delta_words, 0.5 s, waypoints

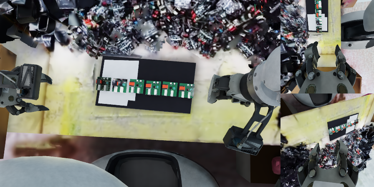R 50 809 109, -44 90 0, -87 -43 23, 53. L -353 796 115, 59 81 -2, -9 4 -100, 52. Camera 942, -16 98 14, 99 16 0

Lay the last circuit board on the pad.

R right 38 up 13 near 3 tipnear 17 cw 31 tipleft 9 open 1 L right 0 open 1
